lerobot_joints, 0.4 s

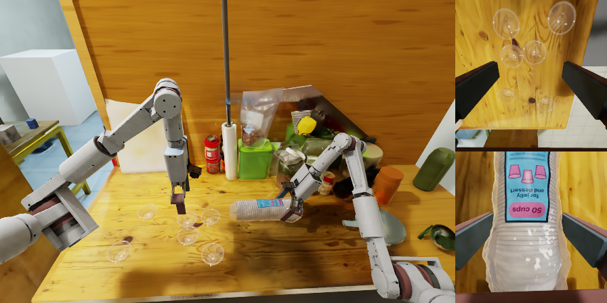R joints 147 -85 -90 -64 35 119 -78, 630 -198 27, 0 45 -89, 100 2 0, 77. L joints -152 -93 145 -95 -58 124 11, 544 110 169, 1 0 -100, -100 0 -1, 77. Torso joints 429. Base. Camera 109 0 623, 83 -2 -55, -3 -100 0
{"right_j1.pos": 147.1, "right_j2.pos": -84.7, "right_j3.pos": -90.2, "right_j4.pos": -64.1, "right_j5.pos": 34.7, "right_j6.pos": 118.9, "right_j7.pos": -77.5, "right_grip.pos": 98, "left_j1.pos": -151.6, "left_j2.pos": -92.8, "left_j3.pos": 144.9, "left_j4.pos": -94.9, "left_j5.pos": -58.2, "left_j6.pos": 124.4, "left_j7.pos": 11.4, "left_grip.pos": 98, "t1.pos": 429.0, "forward.pos": 0.0, "left.pos": 0.0, "turn_left.pos": 0.0}

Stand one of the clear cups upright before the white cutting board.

{"right_j1.pos": 148.0, "right_j2.pos": -84.2, "right_j3.pos": -89.7, "right_j4.pos": -64.4, "right_j5.pos": 35.1, "right_j6.pos": 120.4, "right_j7.pos": -77.5, "right_grip.pos": 100, "left_j1.pos": -151.6, "left_j2.pos": -92.8, "left_j3.pos": 144.9, "left_j4.pos": -94.9, "left_j5.pos": -58.2, "left_j6.pos": 124.4, "left_j7.pos": 11.4, "left_grip.pos": 100, "t1.pos": 429.0, "forward.pos": 0.0, "left.pos": 0.0, "turn_left.pos": 0.0}
